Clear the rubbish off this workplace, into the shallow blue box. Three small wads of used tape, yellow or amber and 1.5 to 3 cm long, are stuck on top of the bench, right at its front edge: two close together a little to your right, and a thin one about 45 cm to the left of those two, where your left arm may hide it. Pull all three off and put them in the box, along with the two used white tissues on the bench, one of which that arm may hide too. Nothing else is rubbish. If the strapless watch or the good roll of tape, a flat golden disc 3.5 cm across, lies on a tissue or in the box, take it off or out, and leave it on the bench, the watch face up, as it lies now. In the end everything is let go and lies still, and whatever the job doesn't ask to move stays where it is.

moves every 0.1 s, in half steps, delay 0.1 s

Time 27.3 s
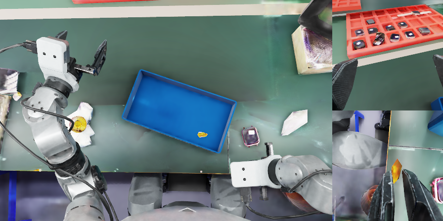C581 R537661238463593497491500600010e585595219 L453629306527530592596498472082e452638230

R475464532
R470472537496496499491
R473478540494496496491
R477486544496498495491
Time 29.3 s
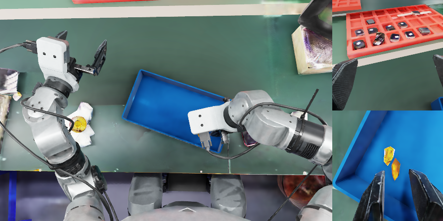C581 R518665261465593486481508598025e570610243 L453629306527530592596498472082e452638230

R500468506
R499440504
R511426501501500502540
R519428494496500501540
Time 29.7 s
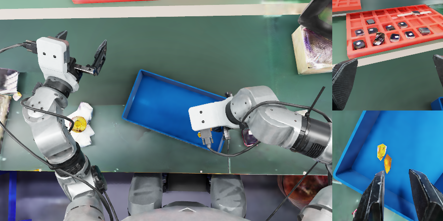C581 R520656264466593490482504598049e571606244 L453629306527530592596498472082e452638230

R515456495496500501530
R503478495497500503511
R498494494
R499496496
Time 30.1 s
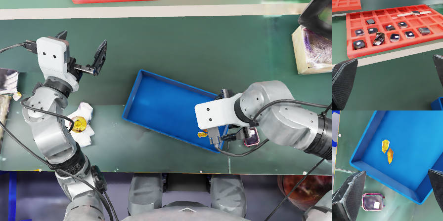C581 R522652263465593489482504598069e573603243 L453629306527530592596498472082e452638230

hold
hold
hold
hold
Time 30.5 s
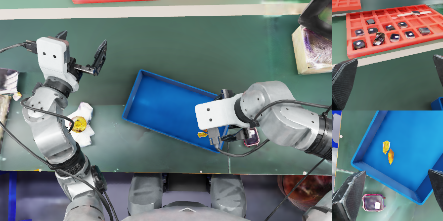C581 R521652263465593489482505598069e573603243 L453629306527530592596498472082e452638230

hold
hold
R510504505501500497500e503498497
R539512516507502489500e514496485
R584524529514502478500e526490470
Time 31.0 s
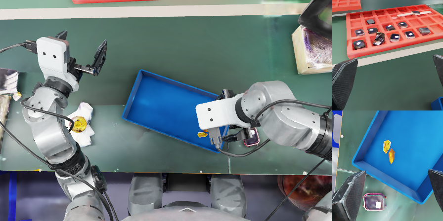C581 R523652263466593489483505598069e575602241 L453629306527530592596498472082e452638230

R629532533520500464500e536484456
R660532525518492452500e538476449
R676526509513486443500e533472449
R675516492506484441500e526470451
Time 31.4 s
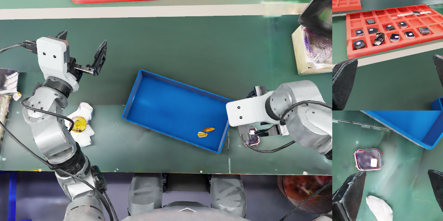C581 R554658267496600498482501598069e581598233 L453629306527530592596498472082e452638230

R650506482499484448500e520472460
R602500483498488463500e511482475
R550500492497492480500e504492488
R520502497499496492500
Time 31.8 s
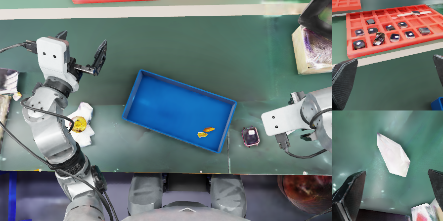C581 R570658264515599498477506597069e583595228 L453629306527530592596498472082e452638230

R508502499
R506502498
R506502500
R506502498
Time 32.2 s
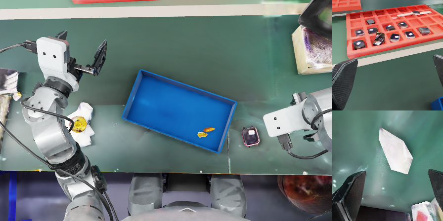C581 R570658264516599497476506597069e583595228 L453629306527530592596498472082e452638230

R506502498
R504502499
hold
hold
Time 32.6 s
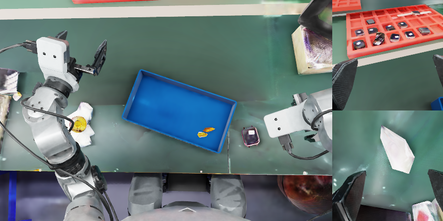C581 R571659264517599497475507597069e583595228 L453629306527530592596498472082e452638230

hold
R501510502499488498500
R499518503499474496500
R497524503501466496500
R494526502501462496500
R496540501499476498500
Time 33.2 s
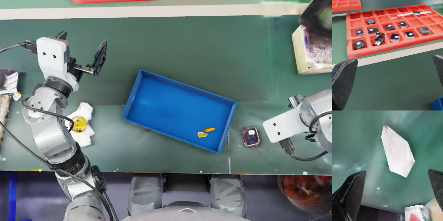C581 R571663264519598501458508590069e583597228 L453629306527530592596498472082e452638230

R496554501500488500500
R500544500
R503524501
R501508502500500500460
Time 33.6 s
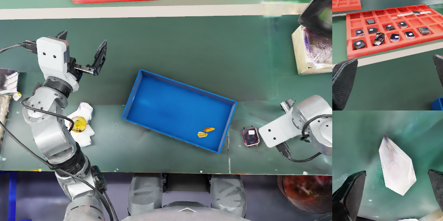C581 R571669264520598501455508589069e582600229 L453629306527530592596498472082e452638230

R496504499500500500460
R496504499500498500460
R496502499500498500474
R496502499498498501476
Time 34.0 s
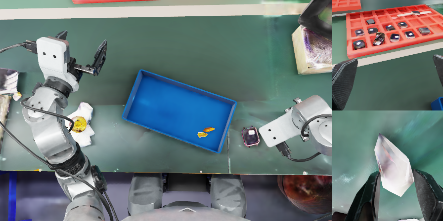C581 R571669264520598502455508589035e582600229 L453629306527530592596498472082e452638230

R496502499498500501476
R496502499501500502476
R496468501
R496434499
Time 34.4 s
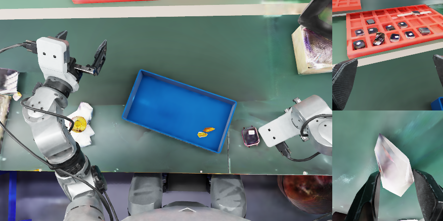C581 R571669264520598502454507589034e582598228 L453629306527530592596498472082e452638230

R496410501
R494406500
R494440500
R494474500
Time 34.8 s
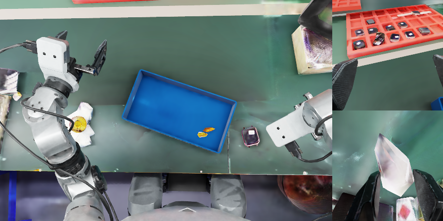C581 R571654265520598503454507589034e584592226 L453629306527530592596498472082e452638230

R498494501
R501496502
R501496502
R501496502
R503496501
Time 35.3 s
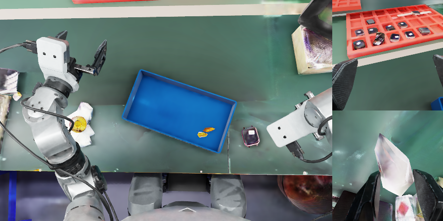C581 R570653265519598502454507588034e584591226 L453629306527530592596498472082e452638230

hold
hold
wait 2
R492502503e498504507
R470506512500496506490e496514518
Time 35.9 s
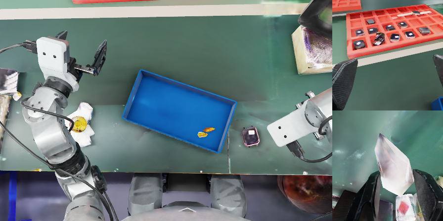C581 R570653265519598503454506589034e583592227 L453629306527530592596498472082e452638230

R438512523500492513490e488526534
R406516527499488517490e479534551
R384512530498486520490e467536564
R367506523497480518490e455534572
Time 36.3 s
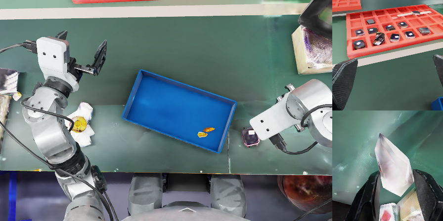C581 R554654271508600505447500585034e579596235 L453629306527530592596498472082e452638230

R356500517497476516490e441528577
R356492506497472511490e430518576
R367488494496472506490e424508570
R385486484496472501490e423502560
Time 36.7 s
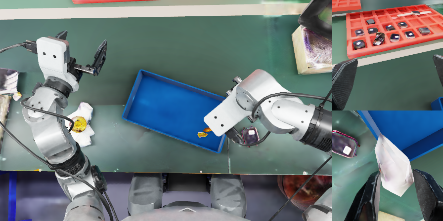C581 R527653273498600505433495574034e568600248 L453629306527530592596498472082e452638230

R404488479499476498490e429496547
R430490479501480496490e443494532
R457494485501488496490e462496519
R480498492499494498490e482498508
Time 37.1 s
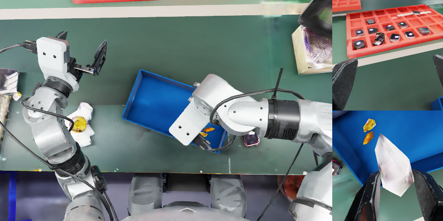C581 R513651270498600504424496565034e558600255 L453629306527530592596498472082e452638230

R493500498
R496498501
R496498501
R496498501
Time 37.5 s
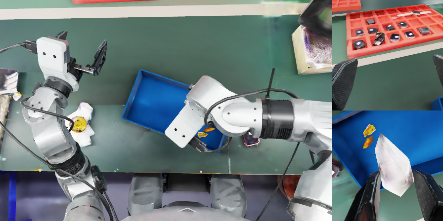C581 R512651270498600503424497565034e557600255 L453629306527530592596498472082e452638230

R496498501
hold
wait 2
R497530499
R499560498
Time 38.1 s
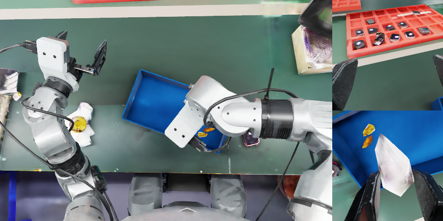C581 R512652269499600503423497564034e556601255 L453629306527530592596498472082e452638230

R501554502
R504556505504500499480e493514498
R501562504504500499480e489518499
R503558501500500500480
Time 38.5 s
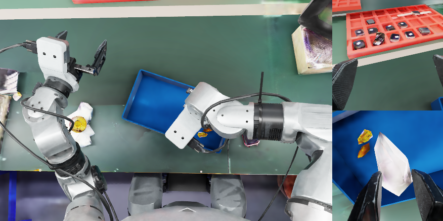C581 R512662270499600504423496564031e555604255 L453629306527530592596498472082e452638230

R504534501500500500524
R504512501500500500524
R499504498500500500518
hold
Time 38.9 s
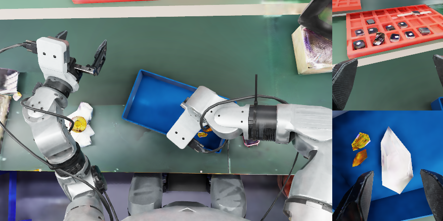C581 R512666269499600503423497564053e555606255 L453629306527530592596498472082e452638230

hold
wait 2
R500470500
R500438500
R497430499500500500529
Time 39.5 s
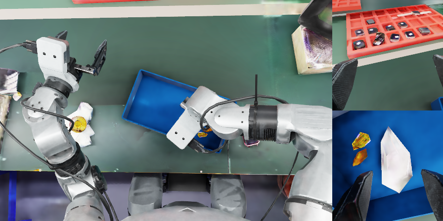C581 R512662270499600505423496564053e555604255 L453629306527530592596498472082e452638230

R496442495498500501529
R499468496496500501516
R499482498e501482502
R497492499e499488503
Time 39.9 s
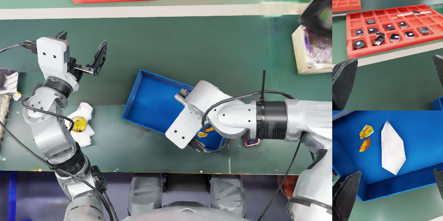C581 R512655270499600504423497564081e556600256 L453629306527530592596498472082e452638230

hold
hold
hold
hold
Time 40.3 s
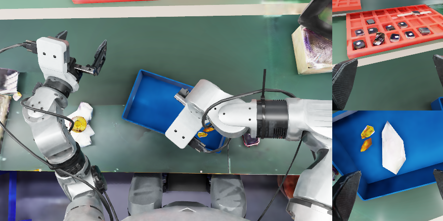C581 R512655269499600504423497564081e556599256 L453629306527530592596498472082e452638230

hold
hold
hold
R508498504500506500500e508500497
R533498510496522501500e526500489
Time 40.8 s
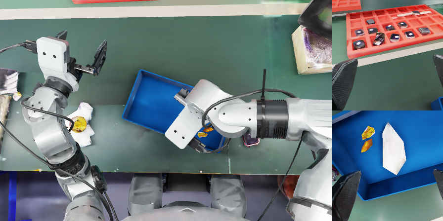C581 R513655269499600503423497564081e558599255 L453629306527530592596498472082e452638230

R566494514493542504500e551500475
R596490514489560506500e571498459
R615484510489570504500e577492447
R625478502491574503500e575486439
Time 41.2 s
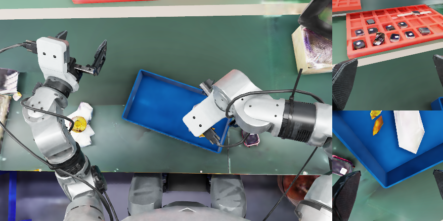C581 R529654272498600499449500586081e567598249 L453629306527530592596498472082e452638230

R626474492494572500500e568480433
R613472483495564497500e554476435
R589474483497550497500e537478447
R557480487497534499500e522484465
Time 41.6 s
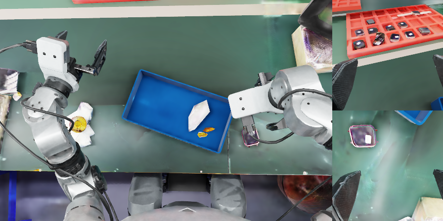C581 R551650270500600496489504599081e577594239 L453629306527530592596498472082e452638230

R525490494500516500500e509492484
R508496497
hold
hold
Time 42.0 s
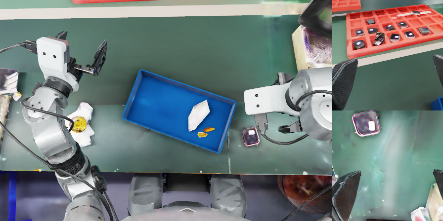C581 R554648269500600496495504600081e580593236 L453629306527530592596498472082e452638230

hold
hold
hold
hold
hold
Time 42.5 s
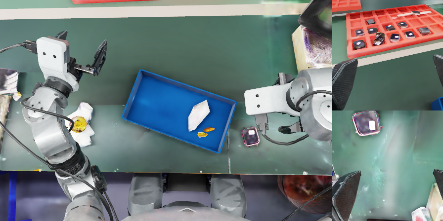C581 R554648269500600496495504600081e580593236 L453629306527530592596498472082e451638229

L499502498499502503500e495498497
L496512489494508513500e480496490
L494526475488518527500e459488478
L491542461479528539500e442480467
L490556446469536546500e432468460
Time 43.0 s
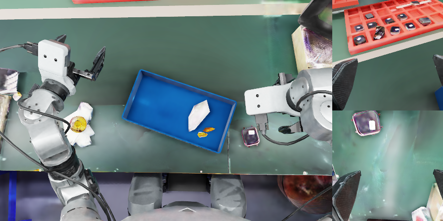C581 R554648269500600496495504600081e580593235 L451633302530540587592510463082e445635226

L487570430458542552500e426456455
L479582412448546553500e427444453
L470586396441546549500e434436455
L459580385435542545500e444432460
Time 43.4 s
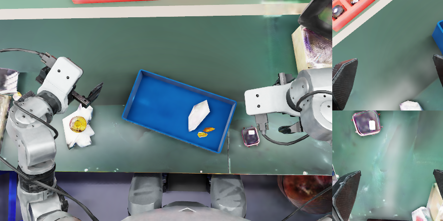C581 R554648269500600496495504600081e580593235 L447649283532578554569520430082e431625217

L455564384436536541500e456430468
L452546394442528534500e465436478
L456530413454518526500e478448484
L469516445470510516500e487466492
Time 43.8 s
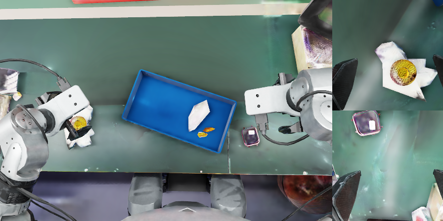C581 R554648269500600496495504600081e580593235 L440657265521596519552506415082e425616213

L482504477486502509500e495484497
L488498496
L488494502
L487494504
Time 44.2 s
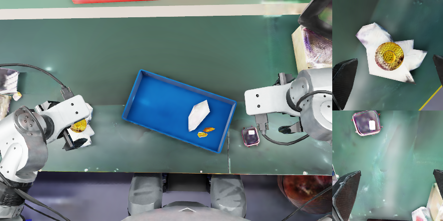C581 R554648269500600496495504600081e580593235 L439658262520597514550502413082e424613213

L487494506
L487494506
L489494506
L493494504
L496498501
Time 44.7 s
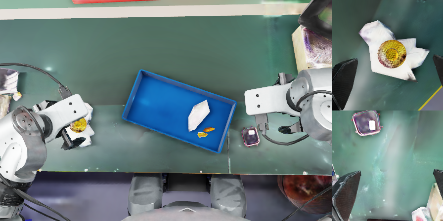C581 R554648269500600496495504600081e580593235 L438658263518597515551504414082e424613213

hold
hold
hold
hold
L496522499500500500473
